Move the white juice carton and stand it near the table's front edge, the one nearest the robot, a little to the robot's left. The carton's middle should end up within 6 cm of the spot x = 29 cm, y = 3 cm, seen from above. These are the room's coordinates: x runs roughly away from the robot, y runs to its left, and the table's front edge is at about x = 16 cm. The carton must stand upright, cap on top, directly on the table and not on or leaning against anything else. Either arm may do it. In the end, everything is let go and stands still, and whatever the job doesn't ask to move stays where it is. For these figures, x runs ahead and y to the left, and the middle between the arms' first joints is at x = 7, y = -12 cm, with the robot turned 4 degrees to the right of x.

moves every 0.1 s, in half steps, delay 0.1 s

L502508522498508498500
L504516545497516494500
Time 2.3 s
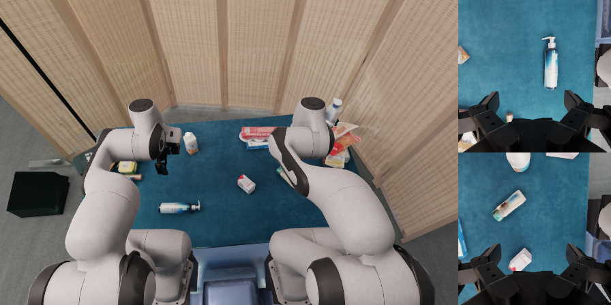C557 R558726380501600497502497400085e561637264 L435724379501600499501499400085e435637262

L508526573495526491500
L512538591491534487500
L513538583491528489500
L514542590489528487500
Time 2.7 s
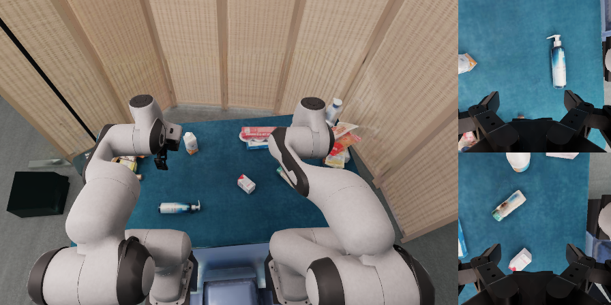C557 R558726380501600497502497400085e561637264 L435725386503600500490500401085e434634270

L518540594489530485500
L518536592491532485500
L517536598491534485500
L517538600491534485500
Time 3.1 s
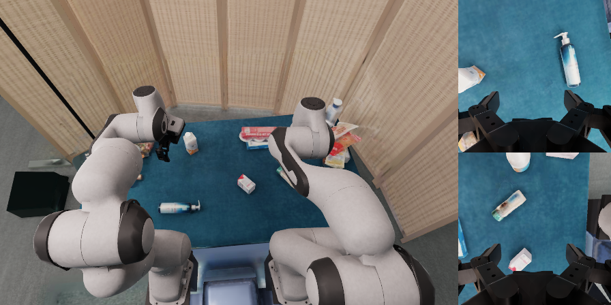C557 R558726380501600497502497400085e561637264 L436730398507600495475497403085e433630287

L517538598491532485500
L515542602491534485500
L515544602491534485500
L515542598491534485500
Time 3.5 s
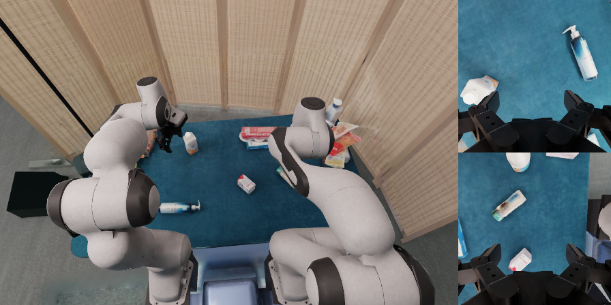C557 R558726380501600497502497400085e561637264 L438735411511599491459496409085e433630304

L516544596489534485500
L516544596489534485500
L514542592489534485500
L514546592489534485500
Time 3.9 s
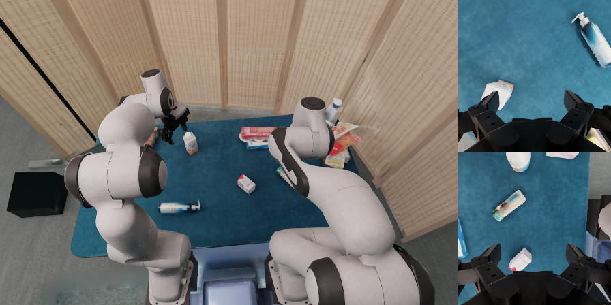C557 R558726380501600497502497400085e561637264 L439740423514598487446497416085e434632319

L514548592487534485500
L513546583489532485500
L509546577489528487500
L508542569491524487500
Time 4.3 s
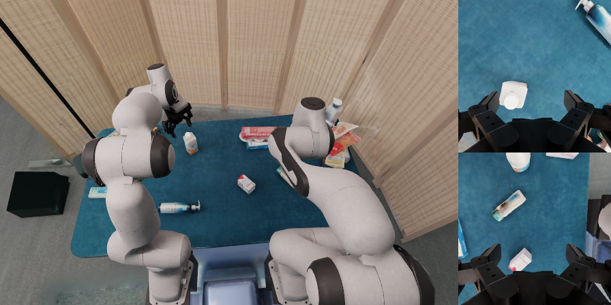C557 R558726380501600497502497400085e561637264 L441746435516597481432497427085e436639335

L507536557491522487500
L508528547493518487500
L507518531495512490500
L508514525495510490500
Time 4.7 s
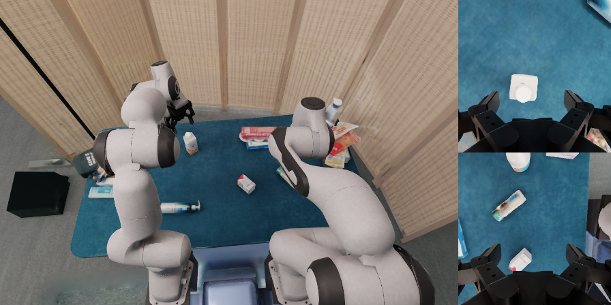C557 R558726380501600497502497400085e561637264 L441752444516596476424497435085e436646347

L508512521495510490500
L510512519495510490500
L508516519495510490500
L508518519495508490500
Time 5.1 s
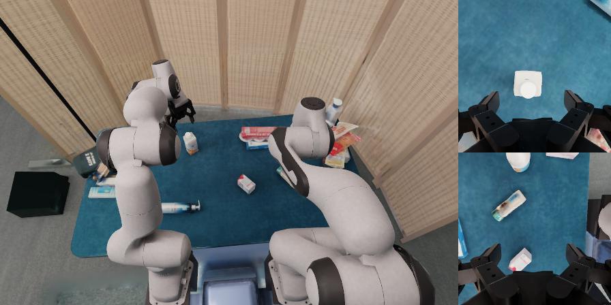C557 R558726380501600497502497400085e561637264 L441753447517595475421498439085e436649350

L508520519495508491500
L509518517495508491500
L509514513495506491500
L507508509497504492500
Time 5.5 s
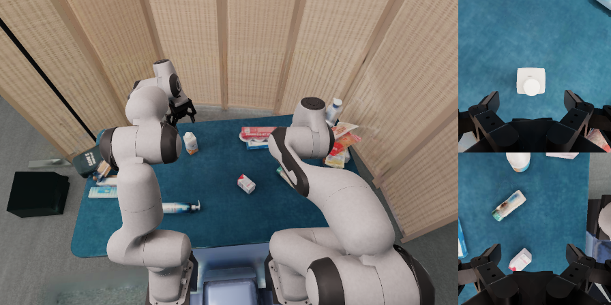C557 R558726380501600497502497400085e561637264 L442755449517595474419498441085e436651353

L506506505497502492500
L504504502497502492500
L506504501497502494500
L504504502497502494500
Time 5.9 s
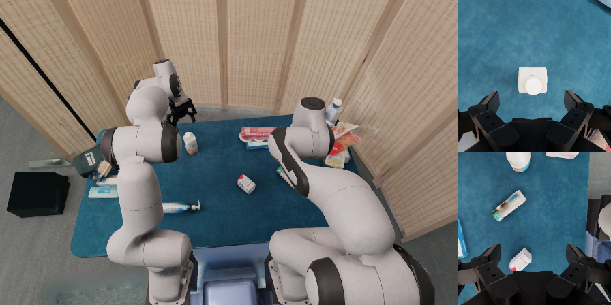C557 R558726380501600497502497400085e561637264 L442755449518595473419499442085e436652354

L504504502
L504504502
hold
hold
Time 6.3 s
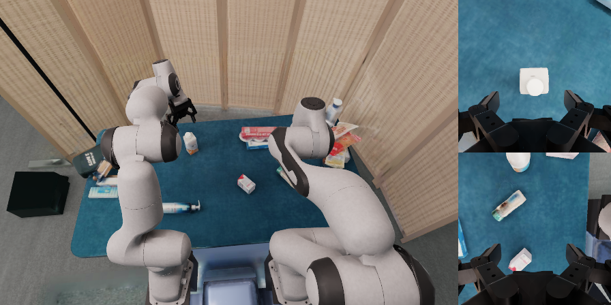C557 R558726380501600497502497400085e561637264 L442756450520594472418500443085e435653355

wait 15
L503514486
L506530472
L511556465
L515572465
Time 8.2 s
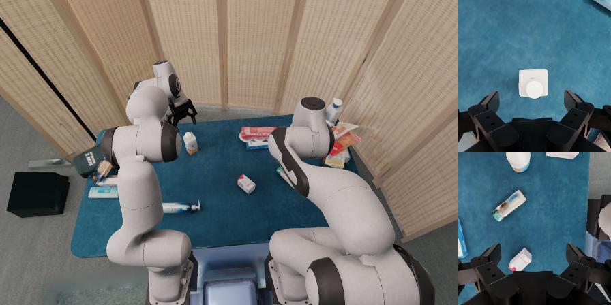C557 R558726380501600497502497400085e561637264 L443757448520593471418500443085e435654355

L514560475
L514558483
L513552493
L510548499506500501500
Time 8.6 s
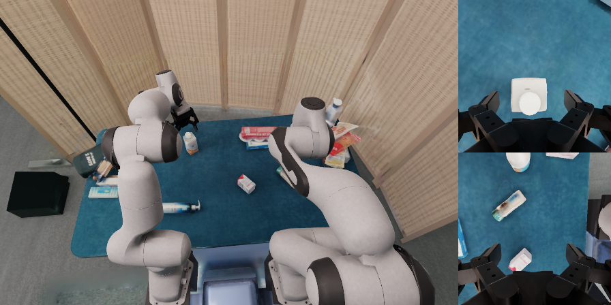C557 R558726380501600497502497400085e561637264 L444766443520593470418499442085e436653355

L510548501
L510546503
L510544505
L509540507
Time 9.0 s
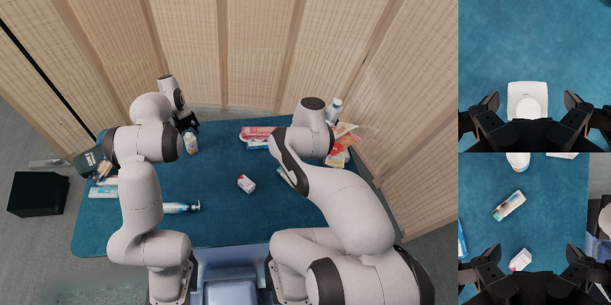C557 R558726380501600497502497400085e561637264 L445771442520593470419499442085e436654355

L509534509
L507534509
L507534509
L509536509
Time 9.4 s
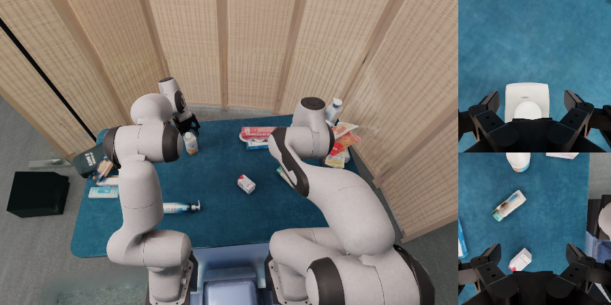C557 R558726380501600497502497400085e561637264 L445773441520593470419499442085e436654356

L509532509
L507526511
L507522511
L507518513
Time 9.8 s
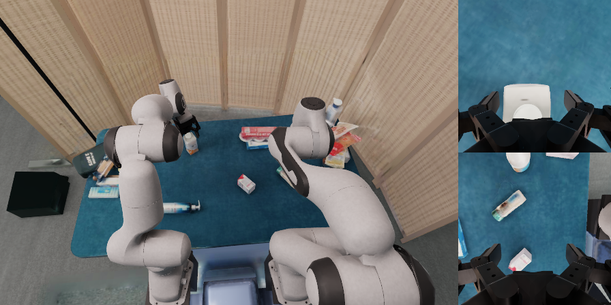C557 R558726380501600497502497400085e561637264 L445775441520593470419499442085e436655357

L507516513
L507516511504502498460
L505516509504502498460
L503514506502502500460
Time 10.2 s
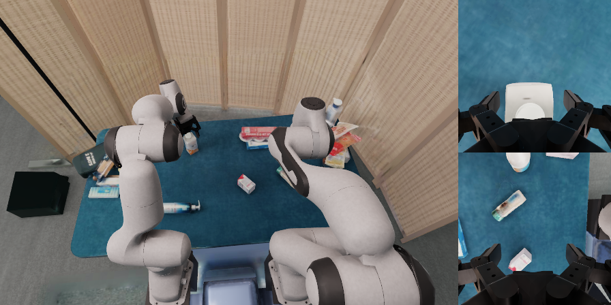C557 R558726380501600497502497400085e561637264 L446776442520594472419500442076e436655357

L502508502500500500460
L500502502500500500460
L500502502500500500460
L500502502500500500460
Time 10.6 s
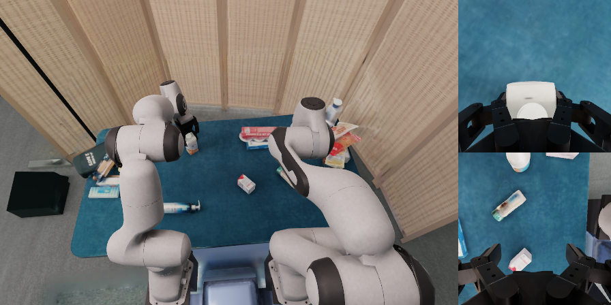C557 R558726380501600497502497400085e561637264 L446777442520594472418500442049e436656357

L500502502500500500460
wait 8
L500480502
L500460502
L500428498500502500490
L501396494500506500490
L506378458500510500490
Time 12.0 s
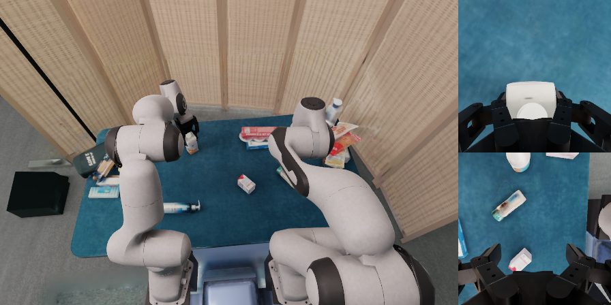C557 R558726380501600497502497400085e561637264 L446776443520594472418501442049e436655356

L509372422500514502490
L509400394498516502490
L507430374498516504490
L504458366497516506490
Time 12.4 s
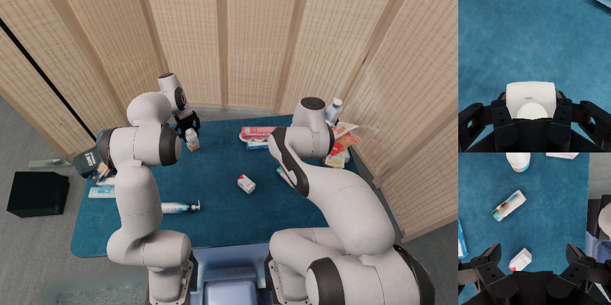C557 R558726380501600497502497400085e561637264 L449763437521594472416503446049e437648348

L496474389497512508490
L495480397501512508490
L495478401503514508490
L497476395503516508490
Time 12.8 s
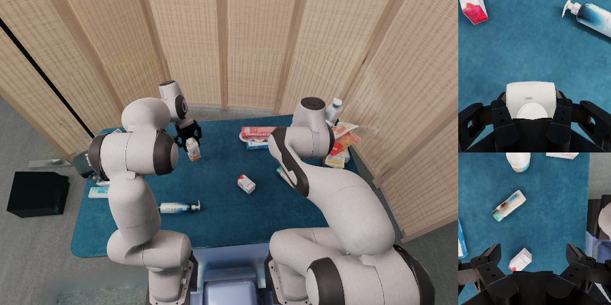C557 R558726380501600497502497400085e561637264 L452762421520593469413502451049e437640338

L496474411503514508490
L496472407503512508490
L496472405505514507490
L497474397505514507490
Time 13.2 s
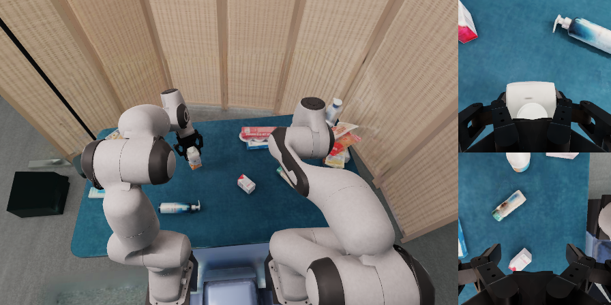C557 R558726380501600497502497400085e561637264 L454762409518593468411502455049e437636330

L494474413505512507490
L496474409505512509490
L496474407505514509490
L499476400505516509490
